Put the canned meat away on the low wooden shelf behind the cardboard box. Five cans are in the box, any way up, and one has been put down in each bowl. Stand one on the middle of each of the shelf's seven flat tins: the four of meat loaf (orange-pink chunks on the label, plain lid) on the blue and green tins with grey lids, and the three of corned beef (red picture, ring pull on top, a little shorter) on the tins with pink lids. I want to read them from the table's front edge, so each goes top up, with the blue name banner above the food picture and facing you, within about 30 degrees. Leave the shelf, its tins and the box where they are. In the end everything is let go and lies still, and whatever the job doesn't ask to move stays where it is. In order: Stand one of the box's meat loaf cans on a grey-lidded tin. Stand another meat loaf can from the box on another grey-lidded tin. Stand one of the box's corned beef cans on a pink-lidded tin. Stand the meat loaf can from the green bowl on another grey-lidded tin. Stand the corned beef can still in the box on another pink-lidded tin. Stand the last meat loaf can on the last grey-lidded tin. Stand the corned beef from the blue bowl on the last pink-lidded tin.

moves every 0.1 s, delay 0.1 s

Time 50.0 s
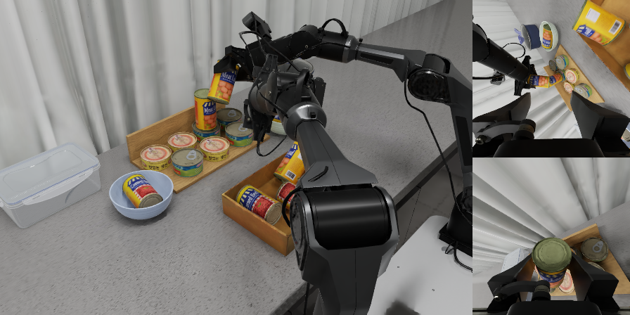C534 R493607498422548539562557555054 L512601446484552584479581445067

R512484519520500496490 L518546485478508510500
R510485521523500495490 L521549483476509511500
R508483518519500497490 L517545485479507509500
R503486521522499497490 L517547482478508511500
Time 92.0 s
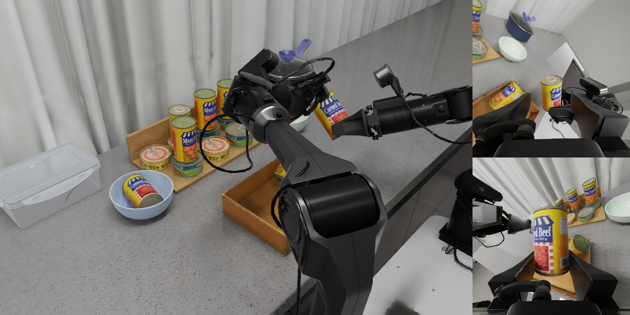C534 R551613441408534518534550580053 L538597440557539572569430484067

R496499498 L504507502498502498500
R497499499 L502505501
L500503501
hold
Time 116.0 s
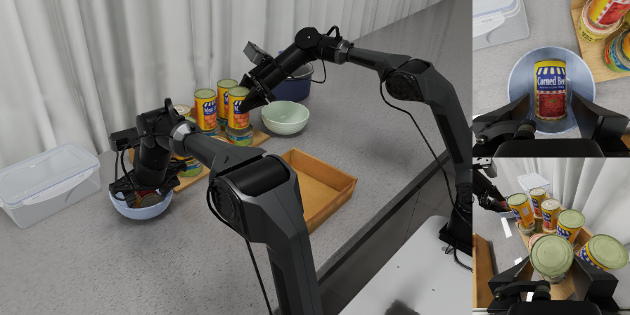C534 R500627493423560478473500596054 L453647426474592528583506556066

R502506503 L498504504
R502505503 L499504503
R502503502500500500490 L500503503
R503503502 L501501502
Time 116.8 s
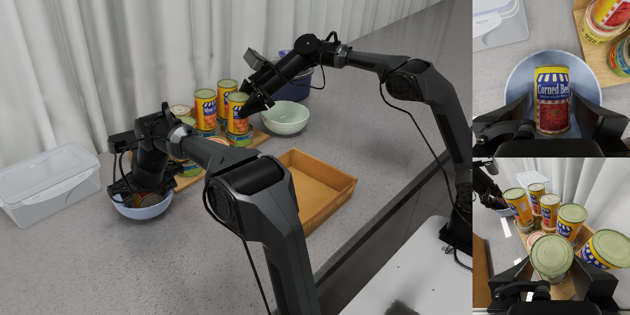C534 R500630494422559479473499596054 L451649428473592529582506556066

R504503502 L503499500
R504503501 L502500500
R504503501
R504503501
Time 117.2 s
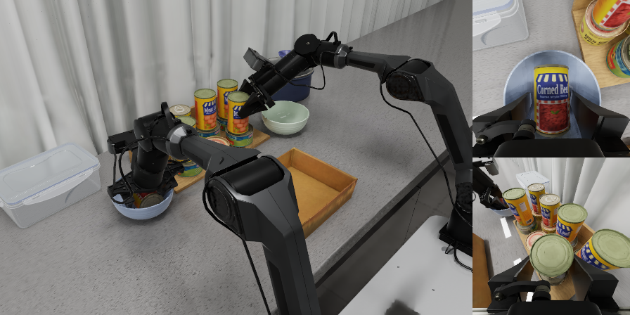C534 R500630494422559479473499596054 L452649428474592530582505557066

R503503501
R502503501
R502503501
R502502501
R502502500
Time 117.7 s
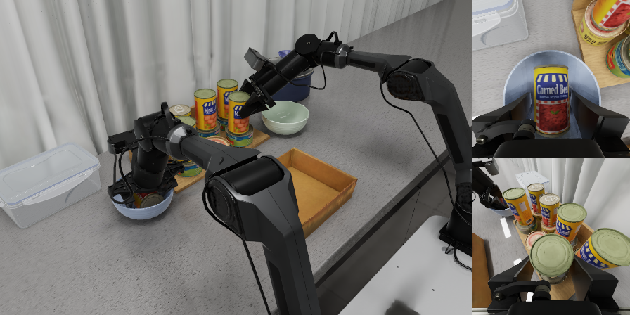C534 R501630494422559479474499596054 L452649428474592530582505557066

R501502499
R501502499
R501502499
R500502499
R500502499
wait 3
R500501499500500499515 L500500500500500500460
R500501499500500499515 L500500500500500500460
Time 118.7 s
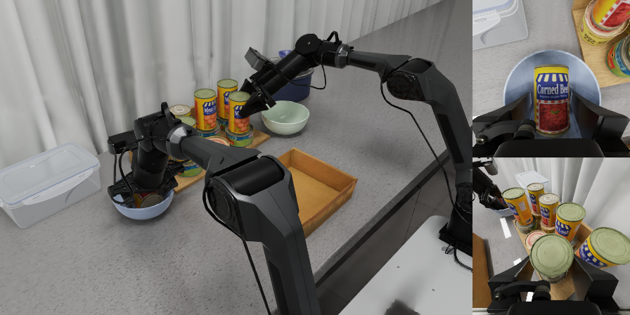C534 R501630494422559479474500596054 L452649428474592530582505557060

R500501500500500499513 L500499500500500500460
L500499500500500500460
R498498500 L500499500500500500460
R498498500
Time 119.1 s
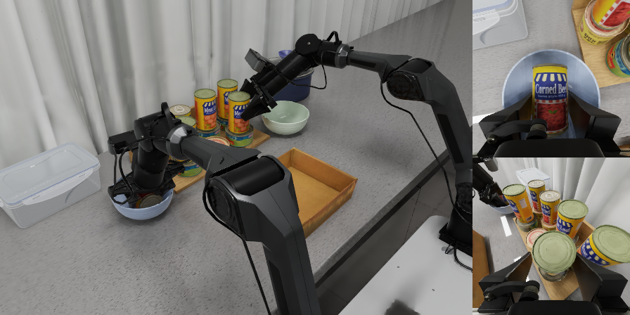C534 R501631494423560478473500596068 L452649428474592530582505557053

R498498500
R498498500
hold
R505496501
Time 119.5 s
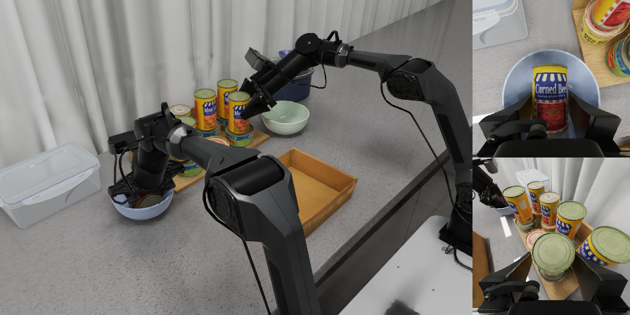C534 R501630494423560479473500596068 L452649428474592530582505557053

R511493503
R522485506 L499493501501500501490
R532477507 L498488502
R525479504 L498488502
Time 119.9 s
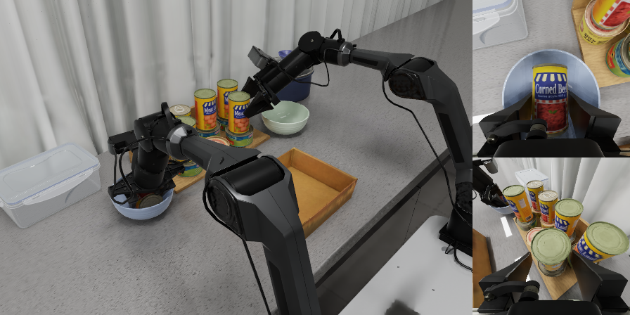C534 R505629496423560479474501597068 L452649428475592529582505557053

R517475493494504499500 L497475504503500503490
R511473483488508497500 L495463506505500505490
R507472476482513496500 L496453507508502512490
R502473472481515496500 L496446506509504519490
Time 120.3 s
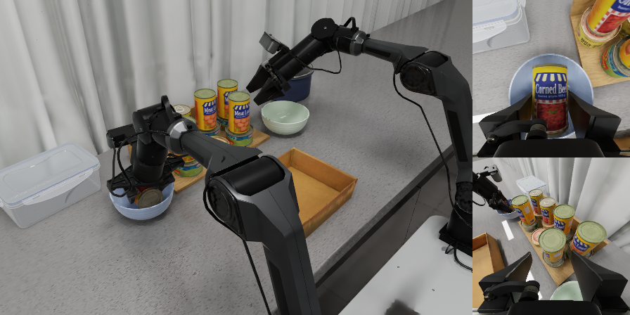C534 R510620496422560480481508598068 L452644428474592530582505557053

R498476471480515496500 L499446506510507524490
R496478472480516496500 L502450508510508526490
R494478474480517496500 L508455511510510526490
R494477475481518496500 L514456514511511526490
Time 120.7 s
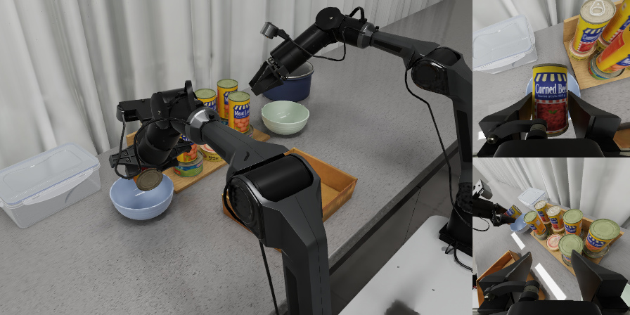C534 R510612486422560479498530595068 L454630428459582539584518551053

R493476477482518497500 L521459517511512525490
R492475479484517499500 L526461519510512524490
R493479487489513501500 L521468518508510519490
R493479488490513501500 L524470518508511519490
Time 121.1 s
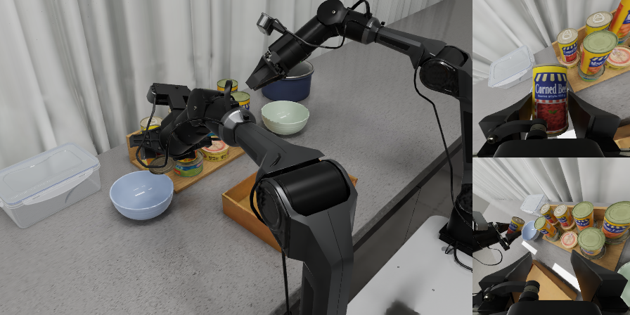C534 R508605476423560480517550585068 L462621431447569550584533543053

R493477486489515501500 L528471519508512520490
R493480489491513501500 L525475518507511518490
R493477486489514501500 L526473517507512520490
R492475483487515502500 L529471516507513522490
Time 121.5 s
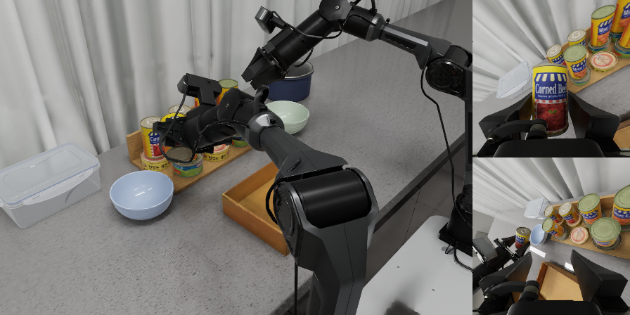C534 R507600470422560481529561574068 L471615433442558557582544537053

R492473480484518502500 L533469516507515525490
R492473481485518502500 L533469517507515524490
R492478488491514503500 L524475515505512519490
R492481492493512503500 L520478513504510517490
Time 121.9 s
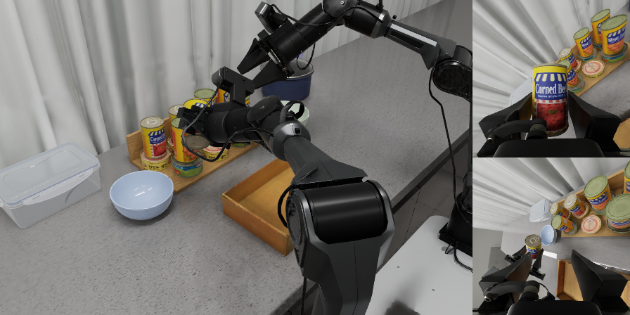C534 R506594461421559483542572555068 L481608436440542568575559530053

R492483495494511503500 L517481511503509516490
R492484495495511504500 L515483510503508515490
R493485496496509504500 L513484510503506513490
R493486500499508504500 L510486508502505512490
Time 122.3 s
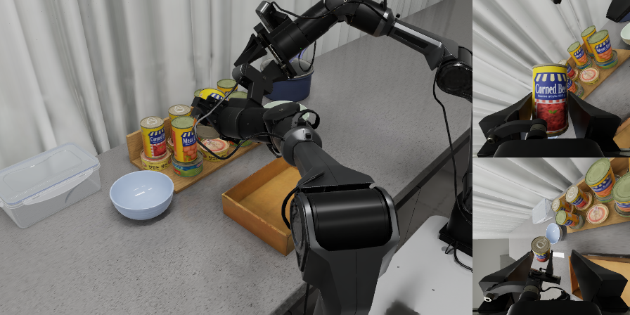C534 R505591456421559484549577541068 L486604439442532575570567526053

R493487501500507504500 L508488507501503511490
R493488502500507504500 L505489505501502510490
R493489502500507504500 L504489504501502510490
R493488502500506505500 L503488504501501511490
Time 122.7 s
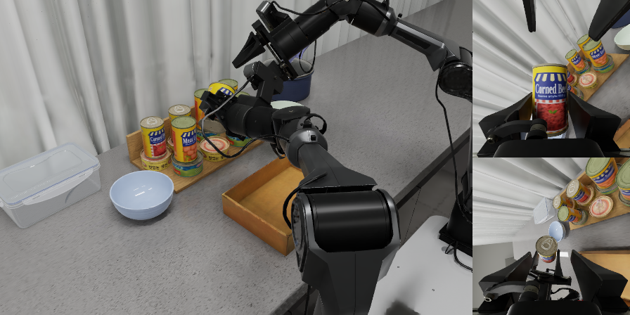C534 R504590453421559484552579534068 L490601440443527578567570524053

R493488503501506505500 L503488504501501511490
R494488505503505505500 L501490503501500509490
R494489508505504506500 L498492502501499507490
R494489509506504506500 L496493501500498506490
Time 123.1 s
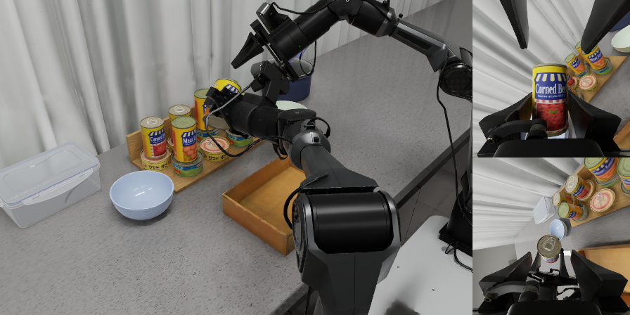C534 R504589450421559484554579529068 L492600441445523580564573523053

R494490510506503506500 L496493501500498506490
R494492510505503505500 L496494501500498506490
R494492510505503505500 L496494501500498506490
R494493508505502504500 L495495501500498505490
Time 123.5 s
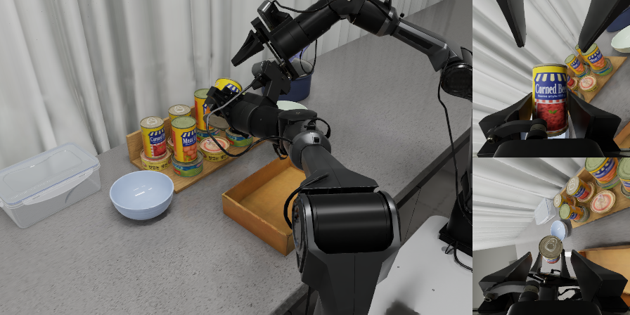C534 R504588451420558486553580529068 L492599441445522580563574523053

R496495506504502503500 L495497501500498504490
R498497503502501502500 L497498501
R498499502 L498499501
L499499500
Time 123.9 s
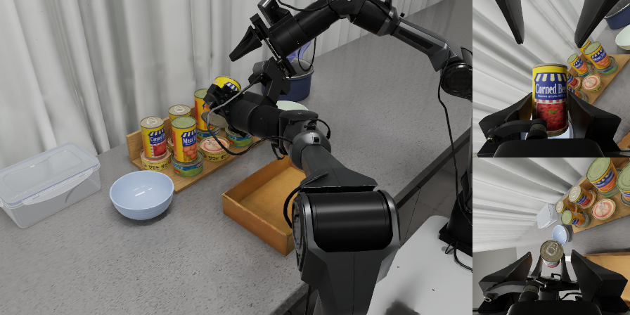C534 R503586453418556489551580531068 L491599441443520580560576524053

hold
hold
hold
hold
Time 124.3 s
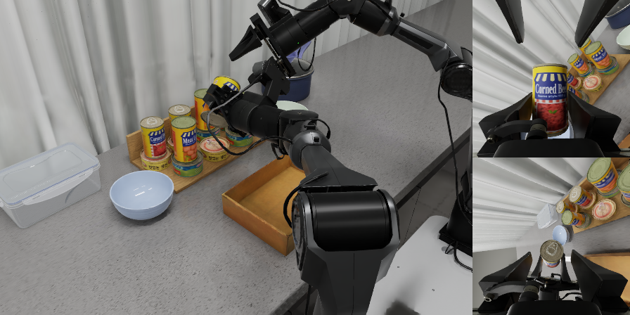C534 R503586453418556490550580531068 L491598441443520580560576524053

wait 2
R496504498499499500500
R493507495498498500500
R487511493
R483515491
R483517492
R488513495
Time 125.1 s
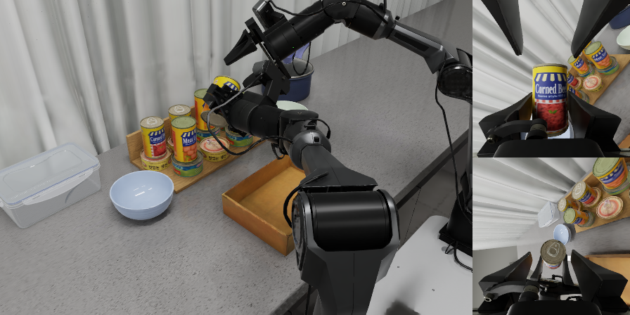C534 R499588451417555487549581532068 L491598441443520580560576524053

R490511497
R492511498
R492511498
R492511498
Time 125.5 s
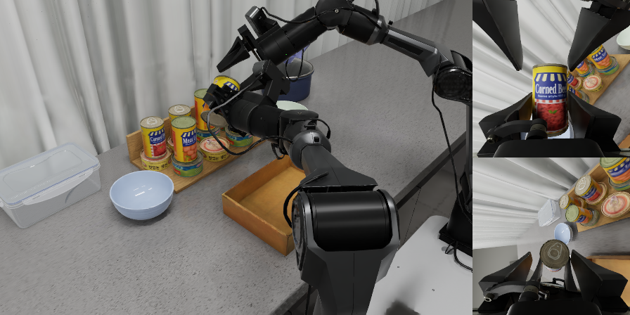C534 R496590449417554487548581532068 L491598441443520580560576524053

R493511499
R493510499
R493509499
R495508500
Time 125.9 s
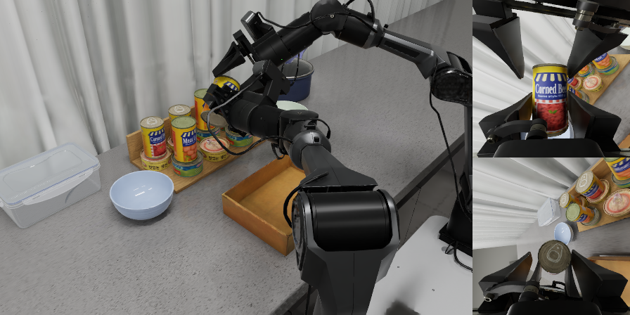C534 R494593447417555486549581532068 L491598441443520580560576524053

R497506501
R499504502
R499503502
R500503502
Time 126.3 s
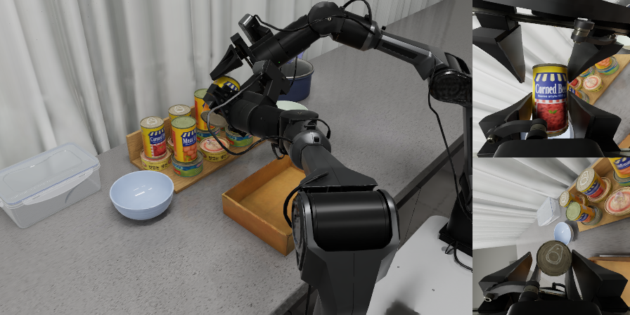C534 R493593447418555486549581532068 L491598441443520580560576524053

R500503501
R500503501
R500502500
hold
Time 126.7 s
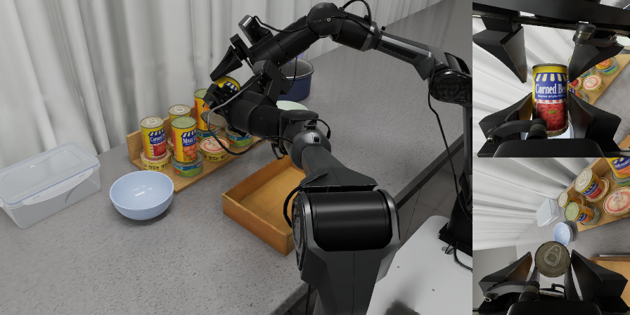C534 R493594447418555487550581531068 L491598441443520580560576524053

hold
hold
R500500500499500500460
R500500500499500500460
R500500500500500500460
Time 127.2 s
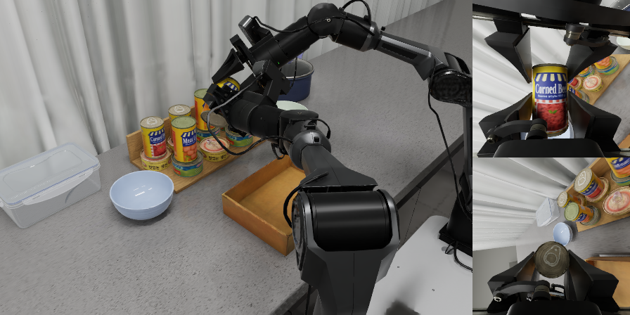C534 R493594447418556487550581531054 L491598441443520580560576524053

R500500500500500500460
R500500500500500500460
R500500500500500500460
hold
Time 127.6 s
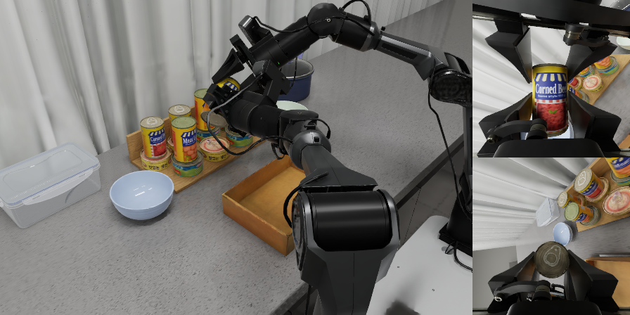C534 R493594447418556487550581531053 L491598441443520580560576524053

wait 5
R493496507503501502490 L500500500500500500515
R486492514506503504490 L500500500500500500515
R480491522513505504490 L500500501500500500512
R480487526518505504490
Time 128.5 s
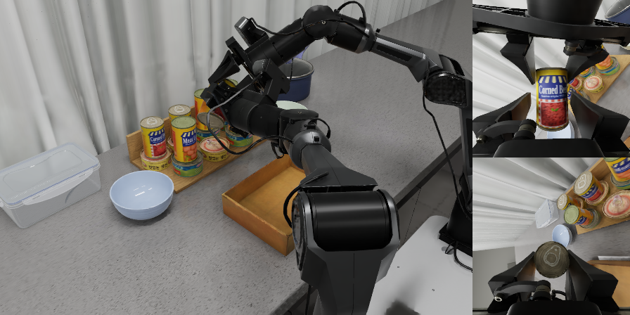C534 R490596449418556490551580533053 L491598441442519580560576525066

R489488522521504501490 L504502496
R499493517523502496490 L509502492499500499500
R507499516523502493490 L516502481498500499500
R511501519523502491490 L521505472497500498500
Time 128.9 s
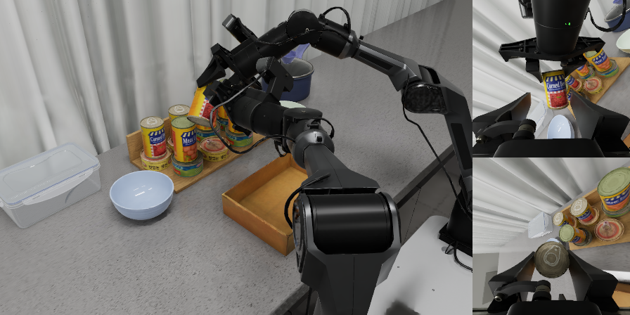C534 R486600457421561505555569547053 L493596440443518580560576526067

R512499524522502492490 L522500468497500499500
R512497528521503493490 L520493467
R511494527519503495490 L516491471
R508497530520503495490 L512492477497499501500
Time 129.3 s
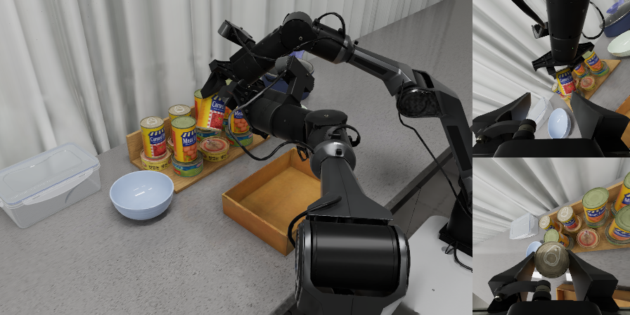C534 R488606462429568517563550559053 L500591429443517580561575527067

R507500534523502493490 L510494484497499501500
R503504535524502492490 L508499493497500501500
R500505533523503493490 L505503500497501501500
R500500528520503495490 L504505504497502502500
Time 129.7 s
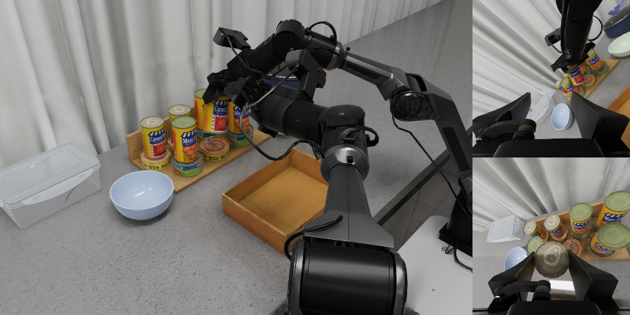C534 R488612471436570531567531567053 L502586423441517579560575529067

R500494524519503497490 L504506506498503502500
R499488520518502499490 L504507507498503502500
R499484518517502501490 L505507507497503502500
R500481517515502502490 L504507506497502502500
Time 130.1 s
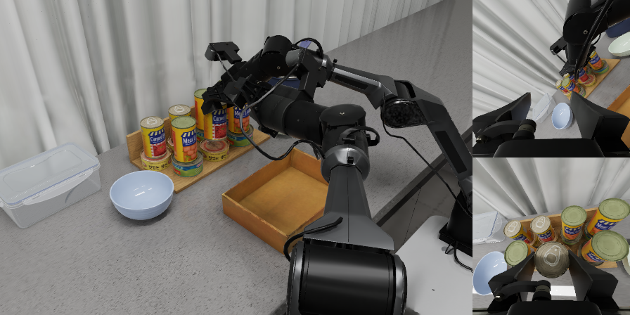C534 R487619476442571541570516570053 L502586422441517579560575529067

R501481515514502502490 L503507506498502501500
R503481514512502502490 L503506505
R503482514513502501490 L502505504
R502483514514503501490 L501502502
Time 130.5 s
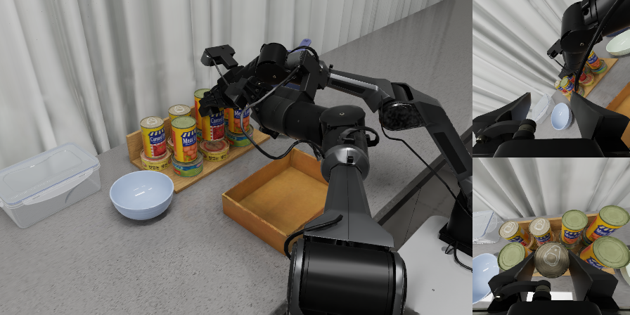C534 R485621477443568546569509572053 L503587423442518579560576527067

R502483514514503502490 L500500500
R503480512512502502490
R504477510509502503490
R505474510508502504490
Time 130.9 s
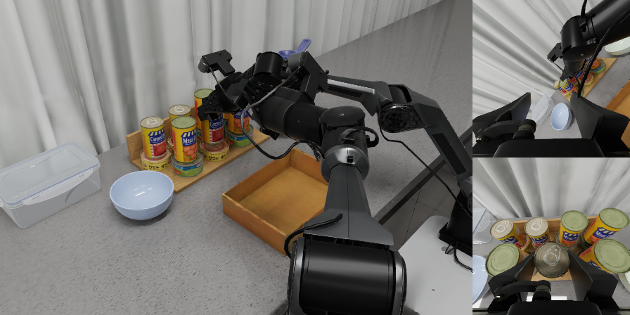C534 R485624479444566551569503572053 L503588424442518579560576526067

R506473510507502504490
R506473511507502504490
R507472511507502504490
R506473509506502503490
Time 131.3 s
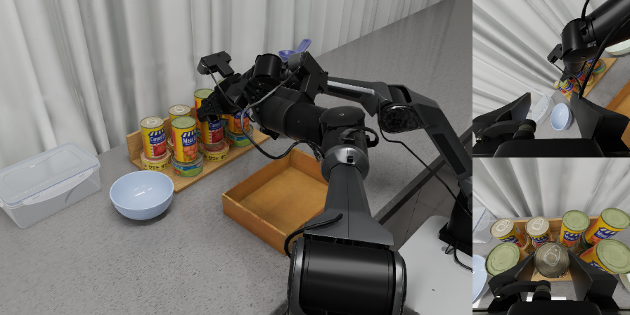C534 R484623479444565552569502572053 L503588424442518579560576526067

R505478507505502503490
R504486505503501502490
R503495503
R502501501
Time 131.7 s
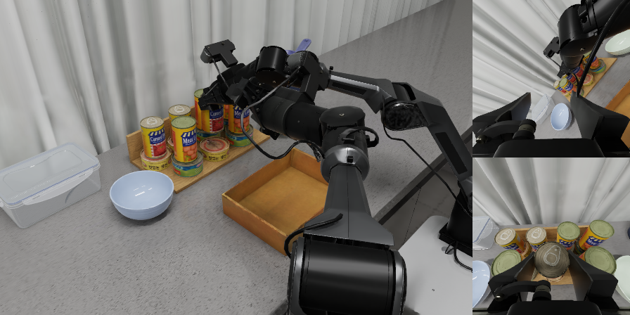C534 R485617481442560555570501572053 L503588424442518579560576526067

R500504501
R500504501
R500502501
R500502501
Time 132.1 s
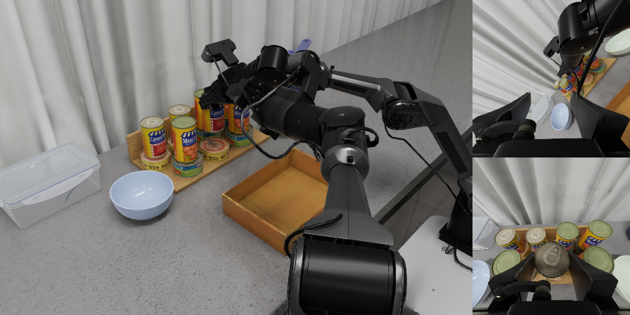C534 R486617481443560556570501571053 L503588424442518579560576526067

R500502501
hold
hold
hold
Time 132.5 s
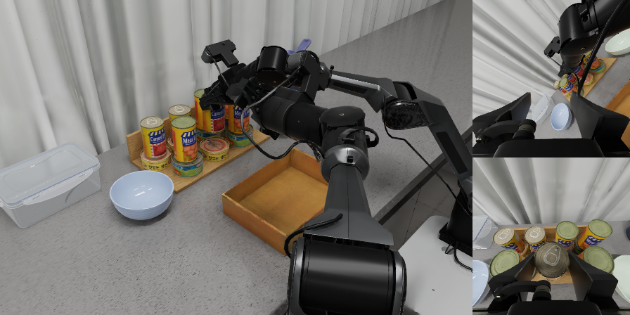C534 R486617481443561556570500571053 L503588424442518579560576526067

hold
R499506500
R499512500501501500490
R499517501
R499517500
R499514499
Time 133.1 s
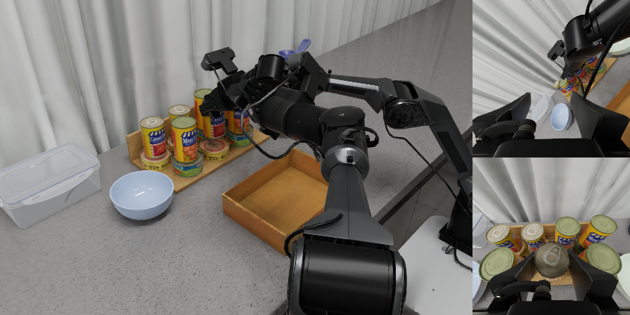C534 R486623482444561556571500571053 L503588424442518579560576526067

R500507498
R500504498
R501503498
R501504498
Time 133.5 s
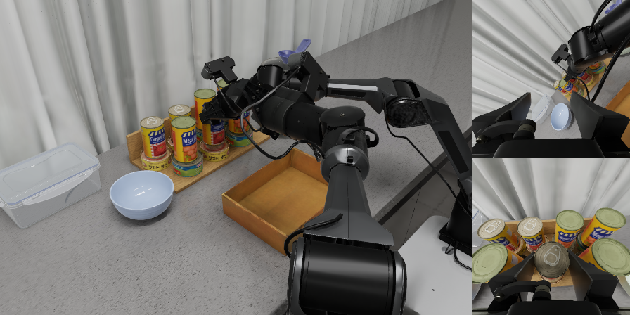C534 R485627482444560557571500571053 L503588424442518579560576526067

R501505498
R501506497500500499490
R502506497
R502504497
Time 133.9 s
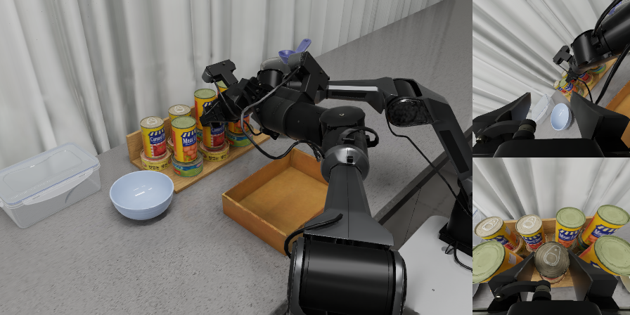C534 R485628482443560557571500571053 L503588424442518579560576526067

R502504498
R501504497
R501504497
R502504498
R502504498
R501504498
R502503498
R502503499
R502503500
R502503500
R502503500
R502503500
R501503500
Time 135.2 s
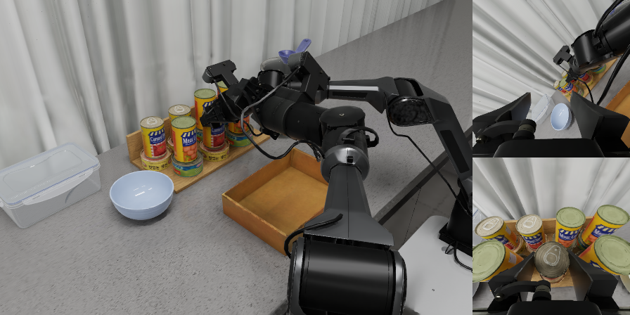C534 R486628482443559557571500571053 L503588424442518579560576526067

R501502500
R501502501
R501502501
R501502500
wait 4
R500501500500500500515
R500501500500500500515
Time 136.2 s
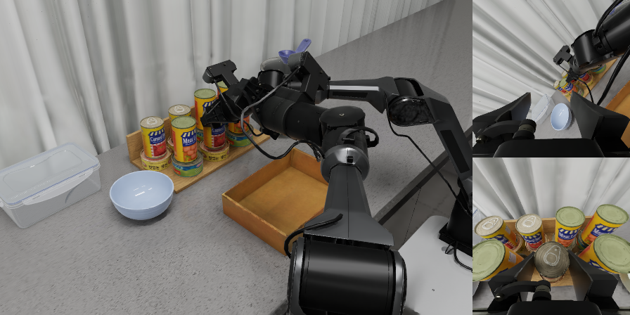C534 R486629481443560557571500571054 L503588424442518579560576526067

R500501500500500500512
R498499500
R498497500
R498497500
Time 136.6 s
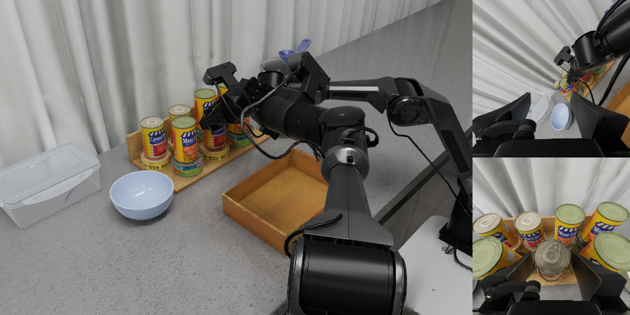C534 R486630481444560557571499570066 L503588424442518579560576526067

R498498500
R498498500
R498498500
R501495497
R504493494
R510488489
R515484485500500499500
R525483485
R535484488
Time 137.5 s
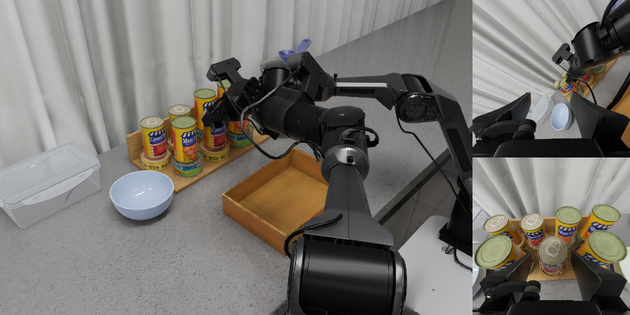C534 R489625478443560557571500571066 L503588424442518579560576526067

R532490492
R529494498
R526499500
R524502501
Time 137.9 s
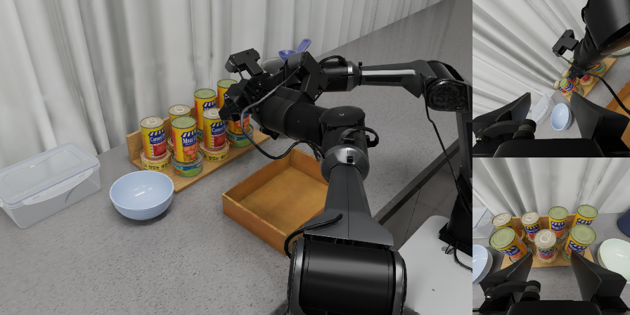C534 R500619474444560557571500570066 L503588424442518579560576526067

R519502501
R515503502
R511505503
R509507503
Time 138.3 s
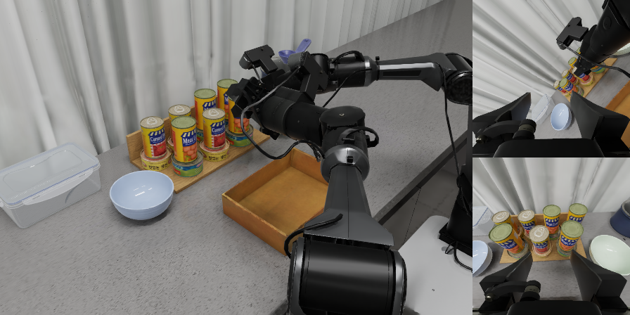C534 R506617474443559557571500571066 L503588424442518579560576526067

R508508504
R509508504
R509508504
R509508504
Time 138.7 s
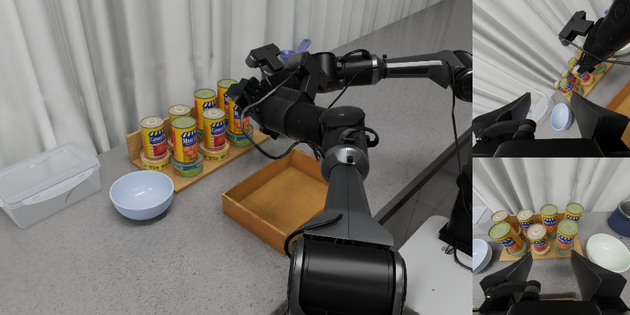C534 R509616474443559557571500571066 L503588424442518579560576526067

R506508504
R503509504
R501510504
R500511504
